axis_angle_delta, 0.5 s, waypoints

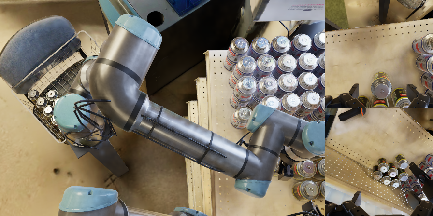R 373 -358 398, 46 4 -89, 0 100 5, 88. L 458 -180 184, 0 0 -100, 67 74 0, 88. Camera 57 -122 1312, 16 24 -96, 82 -57 0

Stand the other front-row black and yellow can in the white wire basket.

right gripper: 8.8
left position: 3.4 -2.6 -6.8; rotation: -0.91 -0.42 0.09 0.1; gripper: 8.8
